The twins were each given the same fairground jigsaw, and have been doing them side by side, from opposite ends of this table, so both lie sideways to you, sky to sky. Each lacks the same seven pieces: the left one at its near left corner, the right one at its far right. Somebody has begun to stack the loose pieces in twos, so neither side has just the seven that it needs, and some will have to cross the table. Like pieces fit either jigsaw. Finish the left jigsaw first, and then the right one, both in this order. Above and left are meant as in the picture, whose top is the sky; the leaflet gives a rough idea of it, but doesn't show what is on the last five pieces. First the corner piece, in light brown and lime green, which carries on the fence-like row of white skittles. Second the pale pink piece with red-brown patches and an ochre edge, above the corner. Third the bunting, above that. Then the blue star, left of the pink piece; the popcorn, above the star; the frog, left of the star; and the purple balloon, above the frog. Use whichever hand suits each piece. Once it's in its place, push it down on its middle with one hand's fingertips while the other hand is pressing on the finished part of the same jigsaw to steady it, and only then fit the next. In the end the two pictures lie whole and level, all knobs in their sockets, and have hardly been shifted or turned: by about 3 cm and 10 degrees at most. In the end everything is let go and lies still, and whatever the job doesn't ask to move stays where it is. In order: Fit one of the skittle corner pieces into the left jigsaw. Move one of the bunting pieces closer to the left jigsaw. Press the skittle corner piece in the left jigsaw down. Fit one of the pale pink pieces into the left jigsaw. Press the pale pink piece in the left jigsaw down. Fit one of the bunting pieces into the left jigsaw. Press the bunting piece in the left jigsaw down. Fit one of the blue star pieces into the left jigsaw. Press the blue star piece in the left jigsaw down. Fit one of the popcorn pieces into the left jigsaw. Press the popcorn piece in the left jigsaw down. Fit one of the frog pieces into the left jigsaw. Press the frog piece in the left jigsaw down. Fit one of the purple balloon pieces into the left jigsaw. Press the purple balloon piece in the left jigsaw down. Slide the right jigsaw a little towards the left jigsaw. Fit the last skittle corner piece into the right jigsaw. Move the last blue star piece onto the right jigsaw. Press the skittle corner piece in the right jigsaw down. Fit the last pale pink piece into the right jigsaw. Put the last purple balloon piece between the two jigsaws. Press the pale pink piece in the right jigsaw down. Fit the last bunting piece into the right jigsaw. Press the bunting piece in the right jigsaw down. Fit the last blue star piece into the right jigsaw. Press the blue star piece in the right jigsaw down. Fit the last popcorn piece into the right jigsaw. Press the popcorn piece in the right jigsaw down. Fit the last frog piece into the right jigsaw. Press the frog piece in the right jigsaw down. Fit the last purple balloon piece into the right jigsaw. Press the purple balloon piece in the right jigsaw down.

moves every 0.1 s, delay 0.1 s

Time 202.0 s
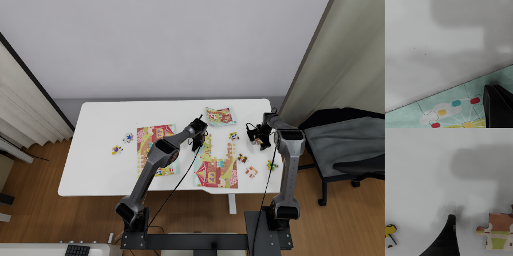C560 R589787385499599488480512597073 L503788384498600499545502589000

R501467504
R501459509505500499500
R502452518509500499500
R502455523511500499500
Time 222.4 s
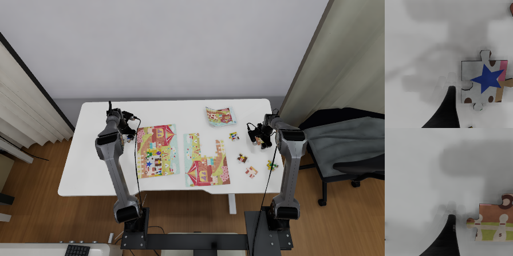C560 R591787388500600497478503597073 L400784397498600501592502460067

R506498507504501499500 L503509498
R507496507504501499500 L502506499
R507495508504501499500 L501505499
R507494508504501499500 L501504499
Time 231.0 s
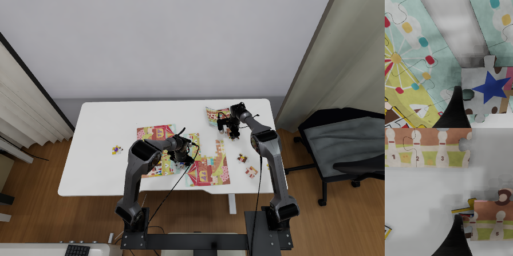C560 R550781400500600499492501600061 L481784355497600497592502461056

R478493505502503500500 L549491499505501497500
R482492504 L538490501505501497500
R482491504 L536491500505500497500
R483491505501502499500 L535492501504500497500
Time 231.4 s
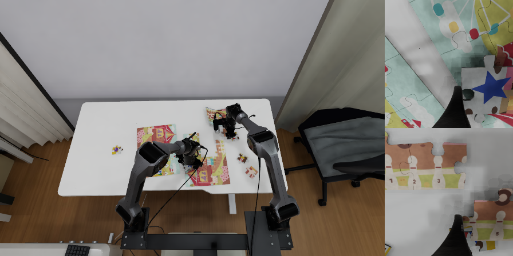C560 R545782400500600499494501600061 L491785351497600498591502460056

R483491505 L537492501504500497500
R485491504 L534492501504500497500
R487490503 L530491503504499496500
R491489503 L524490505504499496500
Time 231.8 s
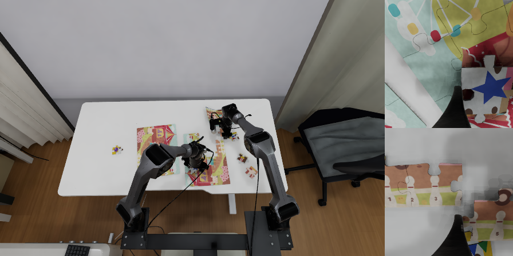C560 R540783401500600498495502600061 L499786348497600498591502459056

R492491502 L519492509504500496500
R492493501 L515494510504500496500
R492494500 L514496511504500496500
R491495500502499500500 L514494512504500496500
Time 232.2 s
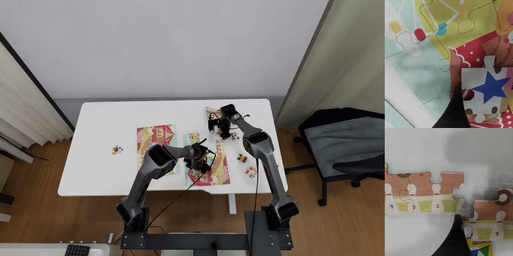C560 R539784400500600498496502600061 L500788347496600498591502459056

R491497500 L514495512504500496500
R492497500502498500500 L514496512504500496500
R493496501 L513496511504500496500
R494494502 L513496511504500496500
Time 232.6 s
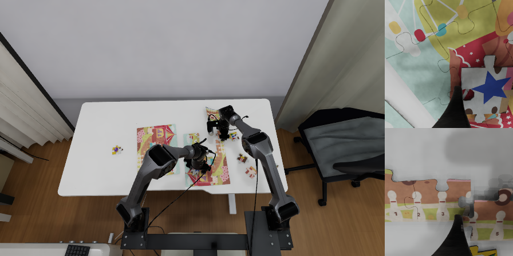C560 R537786399500600497495503600061 L500788347496600498591502459056

R495492504 L513496511504500496500
R496491504 L513496511504500496500
R496490504 L513496511504500496500
R496491504 L513496511504500496500
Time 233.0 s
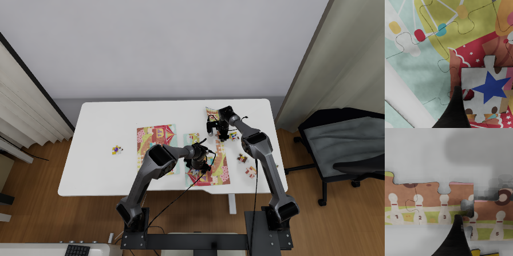C560 R537786398501600497494503600061 L500788347496600498591502459056

R497491504 L514496511504500496500
R498492504 L514496511504500496500
R499493504 L512496510504500497500
R500496502 L510496509503500497500
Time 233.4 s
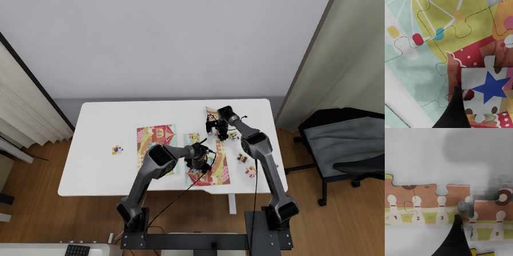C560 R536785399500600499494501600061 L501788348497600499591502459056

L510496508503499497500
L508496507503499497500
L505497505
L503497503
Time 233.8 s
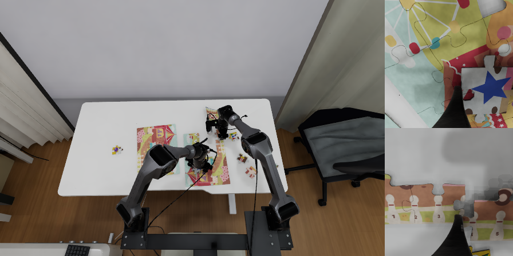C560 R536784400500600500494500600061 L503788349498600500592502460056

L502497502
L502497502
L501497501
L501497501
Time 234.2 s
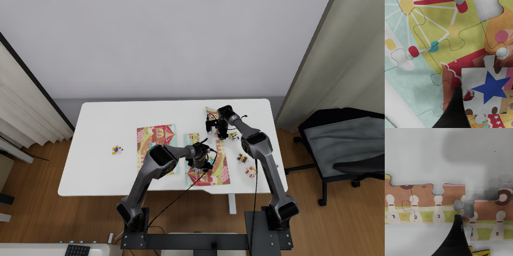C560 R536784400500600500494500600061 L504788350499600501592501460056

L500498500
L500498500
L499498500
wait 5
R497506498 L499499499500500501514
R494511497 L499499499500500501511
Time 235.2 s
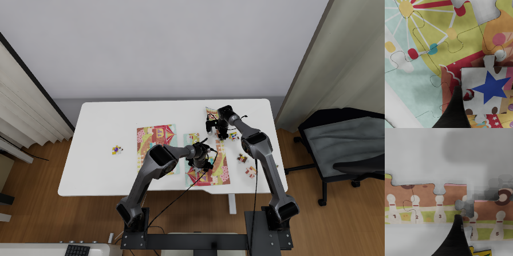C560 R536784399500600499494501600061 L504787350500600502592501460059

R493515496 L500500499500500500505
R493513496
R496512496
R498509497
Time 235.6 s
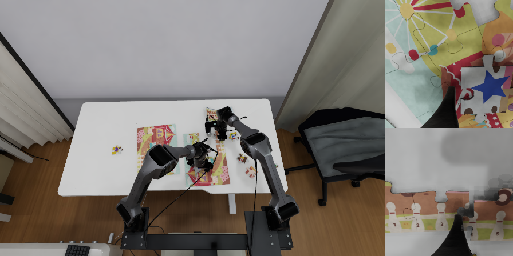C560 R534786399500600500494500600061 L504787350500600502592501460067

R498507498 L500498499
R498506498 L500496499
R499506498 L500493499
R499505499 L499492499
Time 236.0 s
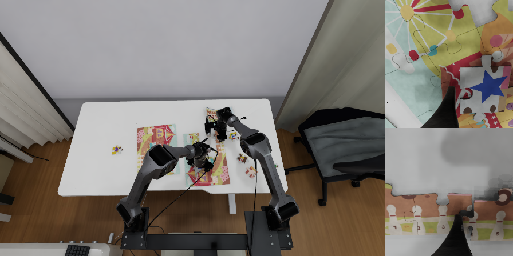C560 R534787398500600499494501600061 L504786350500600503592501460067

R499503500 L499492499
L499491499
L499493499
L500495499
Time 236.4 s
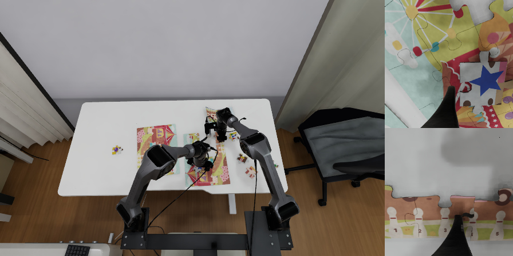C560 R534788398501600499494501600062 L504784350500600503592501460067

L500498499
hold
hold
hold
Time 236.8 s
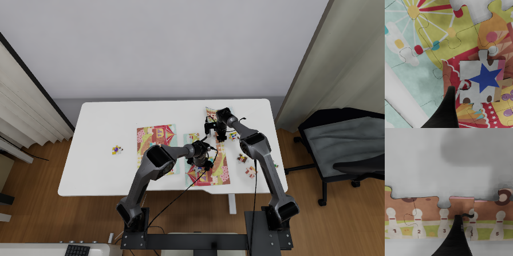C560 R534788398501600499494501600062 L504783350500600503592501460067

R502492503
R505483506
R505484505
R505489502
R503495499
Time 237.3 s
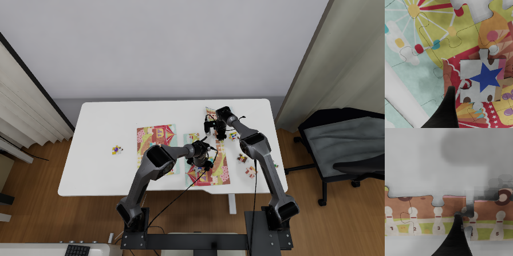C560 R533786400500600500494500600062 L504783350500600502592501460067

R502499498
R501501498
R500504497
R500505496
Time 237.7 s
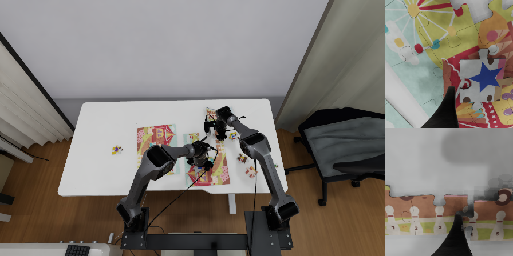C560 R533786399500600500494501600062 L504783350500600502592501460067

R500507496
R500506497
R500504497
R501502498
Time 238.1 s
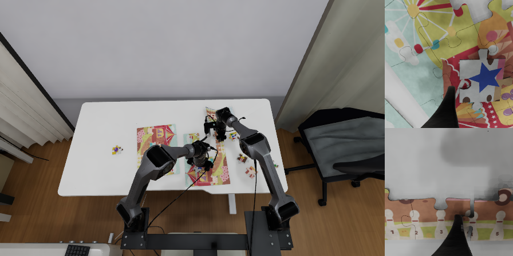C560 R533788399500600499493501600062 L504783350500600502592501460067

R501500498
R501500498
R502500498
R501500498
R501500498
R501500498
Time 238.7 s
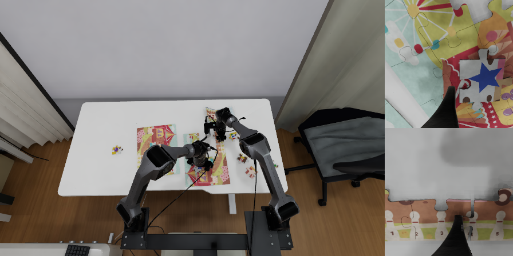C560 R533788399500600500494500600062 L504783350500600502592501460067

hold
hold
hold
hold
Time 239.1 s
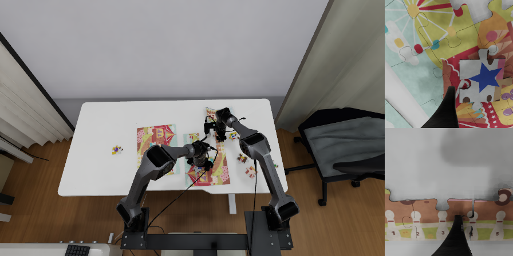C560 R533788398500600499494501600062 L504783350500600502592501460067

R504492503
R507483505
R506484505
R503486505
R501492505
R499497504
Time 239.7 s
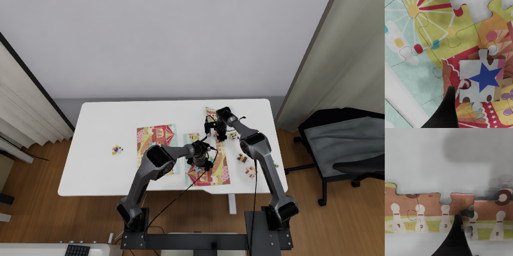C560 R534786398501600498494502600062 L504783350500600502592501460067

R498499503
R498502503
R498504502
R497505502
R498504502
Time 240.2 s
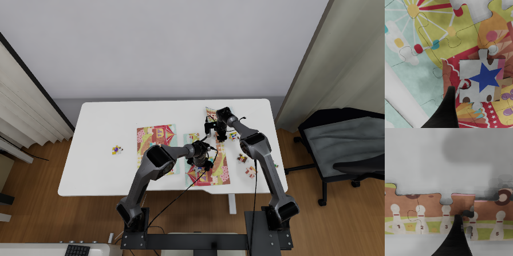C560 R534787398501600498494502600062 L504783350500600502592501460067

R498503502
R498502502
R498501502
R498501502
R499500502
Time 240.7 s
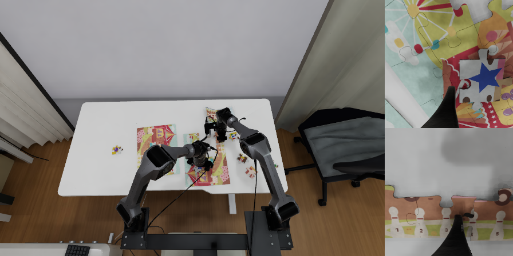C560 R534788398501600498494502600062 L504783350500600502592501460067

R499500502
hold
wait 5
R502491504
R504482508
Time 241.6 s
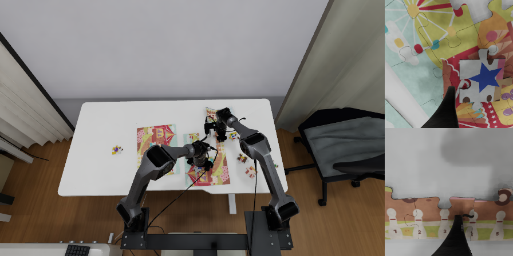C560 R534788398501600499494501600062 L504783350500600502592501460067

R505483506
R505488502
R504497497
R503501497
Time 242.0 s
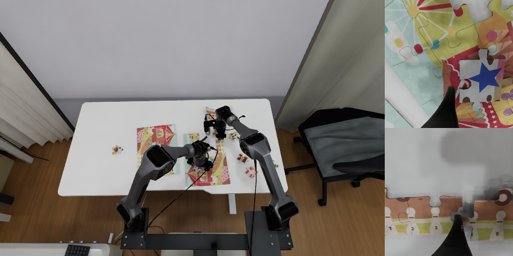C560 R533785400500600501494499600062 L504783350500600502592501460067

R502504496
R501506495
R501508494
R501509494
R501506495
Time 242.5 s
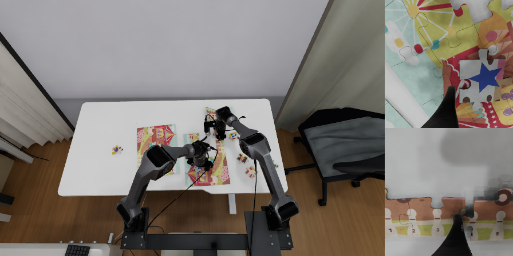C560 R533787400500600500494500600062 L504783350500600502592501460067

R501503496
R501501497
R502500497
R502500497
R502500497
R501500497
R501500498
R501500498
R501500498
hold
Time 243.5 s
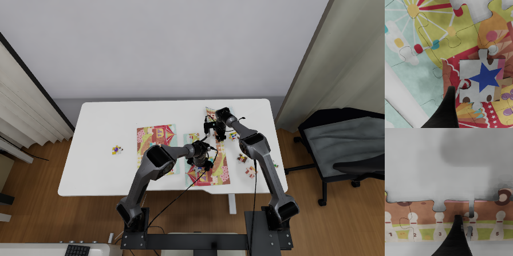C560 R533788399500600500494500600062 L504783350500600502592501460067

hold
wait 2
R504491502
R508482503
R507483503
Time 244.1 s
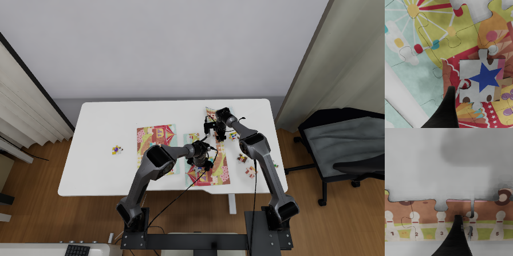C560 R533788399500600499494501600062 L504783350500600502592501460067

R504486503
R502495502
R501500501
R499502500
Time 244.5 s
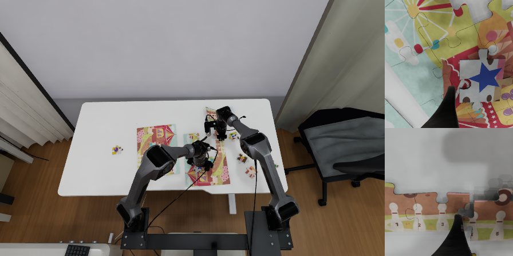C560 R534785398501600499494501600062 L504783350500600502592501460067

R498504500
R498505500
R498507501
R498505502
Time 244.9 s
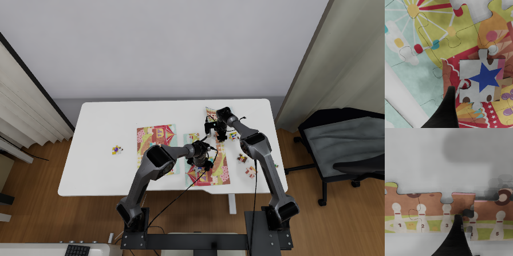C560 R534787398501600498494502600062 L504783350500600502592501460067

R498503502
R498502502
R498501502
R498501502
R498501502
R498500502
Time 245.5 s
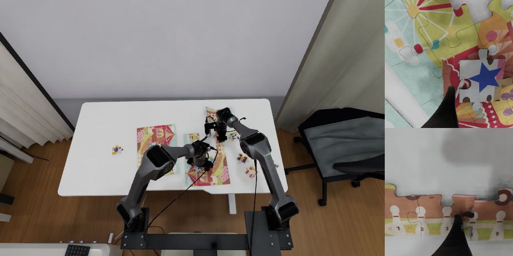C560 R534788397501600498494502600062 L504783350500600502592501460067

R498499502
R499499502
R499499502
R499499502
hold
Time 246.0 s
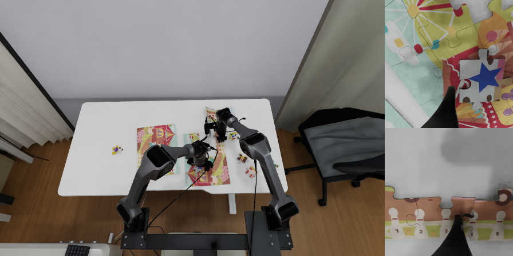C560 R534788398501600499494501600062 L504783350500600502592501460067

hold
hold
hold
R501500499500500500514 L508498488499499500460
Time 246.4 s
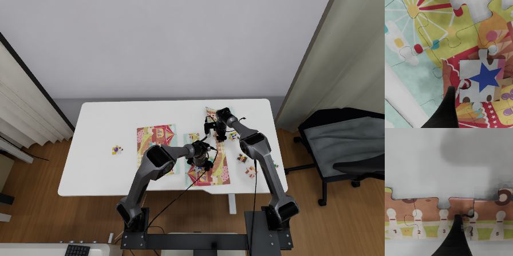C560 R534788398500600499494501600062 L504783350500600502592501460067

R500500499500500500508 L517495475499498500460
L517495473499497500460
R501495499 L519500470500496501467
R501491499 L518506468499495501479
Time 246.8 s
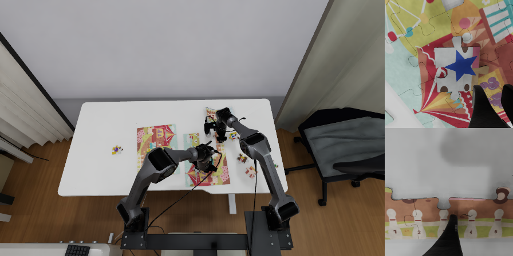C560 R534788398500600499494501600070 L509781344501600502592500460012

R501490499 L514508472499496501500
R497490501 L509513478499497501500
R494492502 L504518484499497502500
R495494502500500500460 L500519490
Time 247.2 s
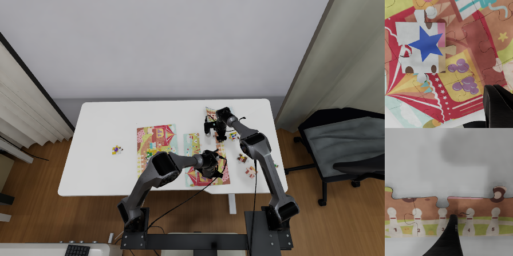C560 R533786399500600500494500600070 L515782336501600502593500464000

R497497501500500500460 L498518494
R500502500499500500460 L496515498
R501505500499500500463 L496513499
R501508500499500500476 L496512498
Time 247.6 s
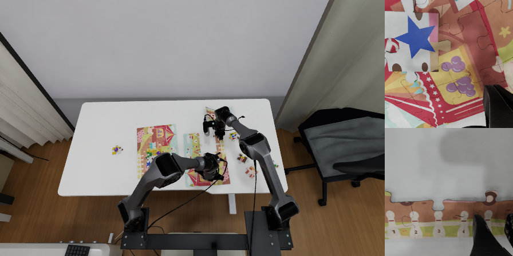C560 R532785399500600501494499600016 L516785334500600501594500466000

R500510500499500500493 L495512498
R500509500 L495512499
R501508499 L495512499
R502506497499500500500 L495513498
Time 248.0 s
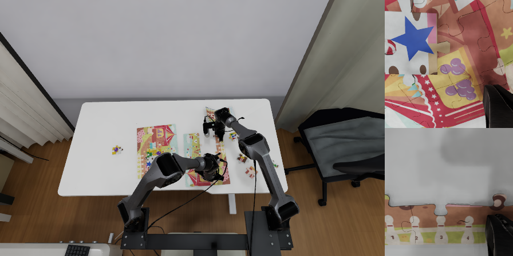C560 R532788399500600499494501600000 L516786334501600501594500466000

R503508494498500499500 L495513498
R505516491496500498500 L495515498
R507522488495500498500 L495516498500501501500
R507526486494500497500 L495516498
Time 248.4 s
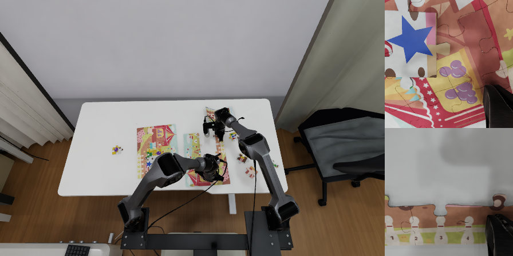C560 R532788399500600500494500600000 L516788334501600501594500466000

R508529485494500497500 L495518498
R508529485494500497500 L495518498
R508529485494500497500 L495517498
R508529485494500497500 L495517498
R508528485494500497500 L495517498
R508529485494500497500 L495517498
R507525486494500497500 L495517498
R507523487495500498500 L495517498
R506520489495500498500 L495518498
R506518489496500498500 L495518498
R505516490496500498500 L495517498
R505514491497500499500 L495517498
R505514491496500498500 L495517498
R505515491496500498500 L495517498
R505515491496500498500 L495517498
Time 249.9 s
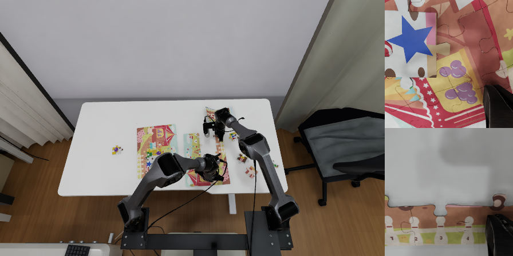C560 R532788399500600500494500600000 L516788334501600501594500466000

R505515492496500499500 L495517498
R505515491496500498500 L495517498
R505515491496500498500 L495517498
R505514492496500498500 L495517498
R504513492497500499500 L495517498
R504513492497500499500 L495517498
R504513493497500499500 L495517498
R505513492496500498500 L495517498
R505513492496500498500 L495517498
R504513492496500499500 L495518498
R504513493497500499500 L495518498
R504513493497500499500 L495517498
R504513493497500498500 L495517498
R505513492496500498500 L495517498
R503504495498500499500 L495506499
R501494500500500500500 L495495499
R501487500 L494489499
R501481499 L494483499
R501480499500500500540 L481485504500505502540
R501478500500500500540 L466490508500509503540
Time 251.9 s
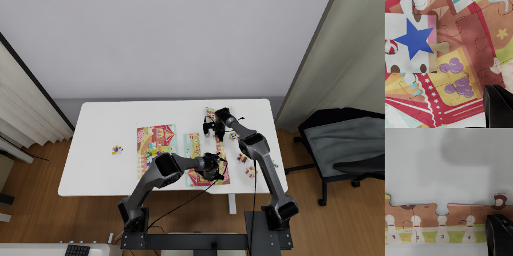C560 R532788398501600499494501600005 L516784334502600502594499465005

R499476503502500501540 L457495511500512503540
R498478505502516502528 L453498515500512502534
R498480505503533502514 L455498516501513501520
R498483505502544502505 L458498516501513500507
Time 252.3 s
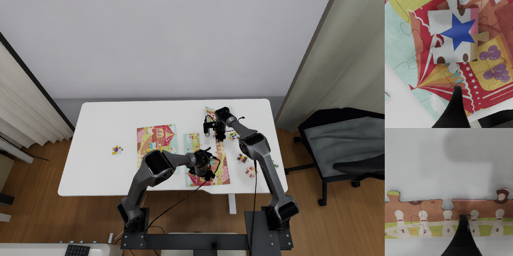C560 R533786397501600497507503600057 L502781338499600501589501454064

R498483505502548502500 L458499516501512500500
R498483505502549501500 L457499515501512500500
R498483506503549501500 L457500515501511501500
R497484506503549502500 L457500515501510501500
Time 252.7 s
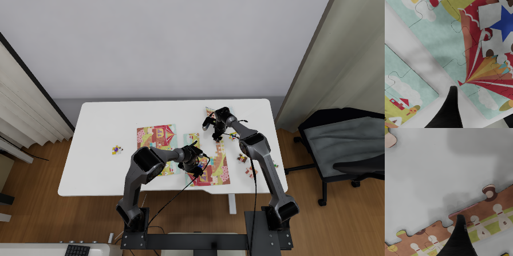C560 R533786396501600497552502586057 L490779342500600501583501444064

R497484507503549502500 L457500515501510501500
R497484507503548502500 L457501514501510500500
R503482497503538501500 L456501514500510500500
R509479487502528501500 L456501514500509501500
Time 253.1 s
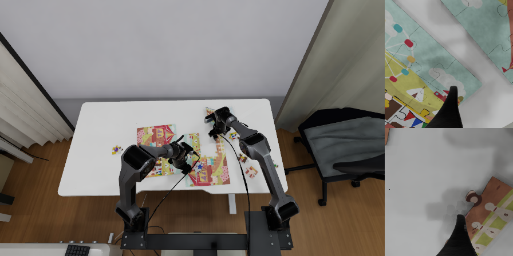C560 R532785395502600496591500542057 L475778347500600502576501435064

R513478482503520502500 L458501513500508501500
R514478484505517502500 L457501512500507500500
R514480484505517502500 L457502512500508500500
R515482485505517502500 L458502512500507500500
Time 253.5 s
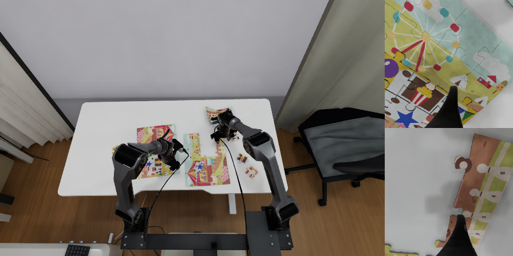C560 R537783386502600494597499524057 L461778352500600502570501429064

R516484484505517502500 L458502512500507500500
R517485484505517502500 L457502512500507500500
R517486485505517502500 L458502512500507500500
R517487485504517502500 L458502512500508501500
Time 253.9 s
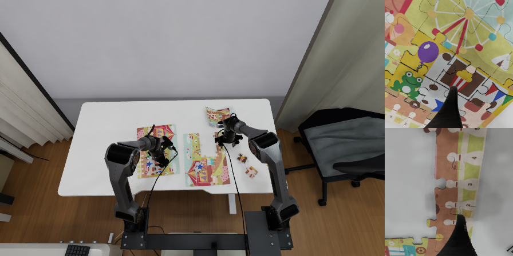C560 R543782377502600494600498506057 L448778356500600502565501424064

R517488484504517502500 L458502514500508501500
R516489484504517502500 L459503514500508500500
R515490484505517502500 L458504512499509500500
R515491484505518502500 L457506510498509501500
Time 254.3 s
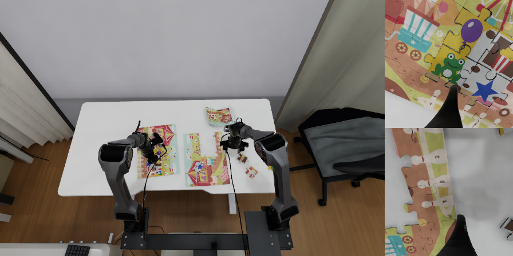C560 R548781370502600494599497490057 L436777362500600504559503419064

R515491484505517502500 L459506509498509501500
R515492484504517502500 L459507509497510501500
R515493484504518502500 L458507509497511500500
R515493485504517502500 L459507509497511500500
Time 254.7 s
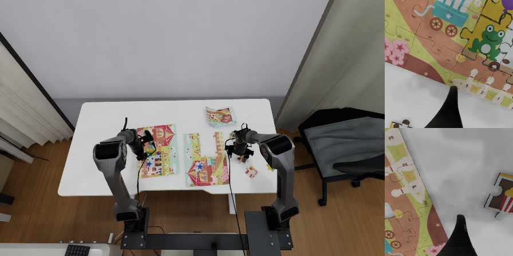C560 R553782362502600494596497473057 L423778367500600505550504414064

R515494484504518502500 L459508509497511500500
R514495484504518502500 L458508509497512500500
R514496484504518502500 L459509508497512500500
R513496484504518502500 L459509508498513500500
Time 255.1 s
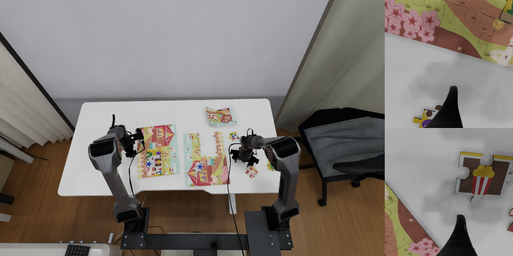C560 R559782354502600494590496456057 L409779371500600504539504408064

R513497484504518502500 L460510508498514499500
R513497485504518501500 L461510508497514499500
R508496493504512501500 L474508503497509499500
R507497495504511501500 L478509502497508499500
